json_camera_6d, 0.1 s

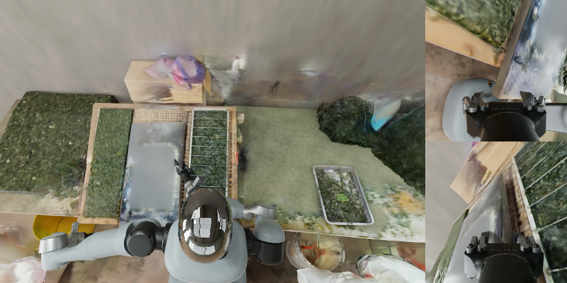R -212 121 1381, -45 -64 62, 67 22 71, 49. L -543 539 1291, 77 12 63, 59 -51 -63, 82. Camera 1388, 1 -54 -84
{"right": {"position": [-0.212, 0.121, 1.381], "rotation": [0.589, -0.736, -0.334, 0.674, 0.218, 0.706], "gripper": 0.049}, "left": {"position": [-0.543, 0.539, 1.291], "rotation": [-0.242, -0.851, 0.465, 0.590, -0.510, -0.626], "gripper": 0.082}}

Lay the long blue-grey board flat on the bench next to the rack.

{"right": {"position": [-0.212, 0.121, 1.381], "rotation": [0.589, -0.736, -0.335, 0.674, 0.218, 0.706], "gripper": 0.013}, "left": {"position": [-0.537, 0.529, 1.293], "rotation": [-0.076, -0.887, 0.455, 0.624, -0.399, -0.672], "gripper": 0.087}}
